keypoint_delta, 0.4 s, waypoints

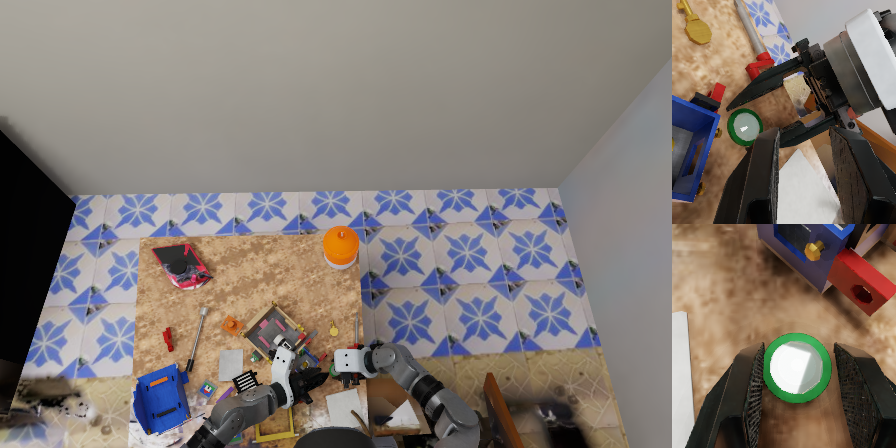R 18 1135 174, -72 69 -3, -5 -1 100, 33. L -15 1047 156, 75 49 44, 65 -63 -42, 23. Camera 1146, 1 90 44, 100 -2 0

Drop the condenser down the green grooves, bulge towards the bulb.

R500500501501500485500499515 L500500500503497498497503502
